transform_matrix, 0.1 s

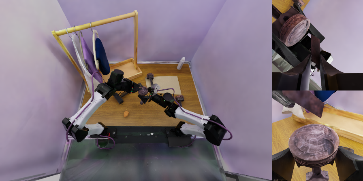R 248 -8 247, 57 82 5, 82 -57 -1, 70. L 238 11 339, 37 -76 -53, 64 -20 74, 16. Camera -143 40 976, 49 0 -87, -1 -100 0
right matrix: -0.021 0.821 0.571 0.248 -0.044 -0.571 0.820 -0.008 0.999 -0.008 0.048 0.247; gripper: 0.070
left matrix: 0.668 0.645 0.373 0.238 0.615 -0.196 -0.764 0.011 -0.419 0.739 -0.527 0.339; gripper: 0.016

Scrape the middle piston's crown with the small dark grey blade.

right matrix: -0.027 0.815 0.578 0.248 -0.055 -0.579 0.814 -0.008 0.998 -0.010 0.060 0.250; gripper: 0.030
left matrix: 0.676 0.638 0.368 0.198 0.613 -0.211 -0.761 0.033 -0.408 0.740 -0.534 0.341; gripper: 0.000
